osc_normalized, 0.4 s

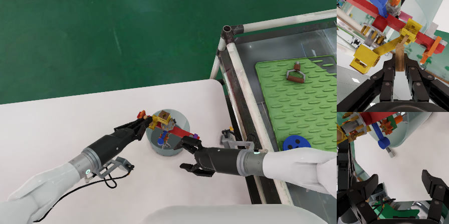R 447 -33 188, 23 71 -66, -64 -41 -66, 70. L 573 71 189, 68 -60 -43, 35 78 -53, 13. Camera 235 -3 1037, 40 1 -92, 2 -100 0

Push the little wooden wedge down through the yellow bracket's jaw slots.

[0.000, 0.000, 0.000, 0.000, 0.000, 0.000, -0.45, 0.007, -0.006, -0.051, 0.000, 0.000, 0.000, 1.00]
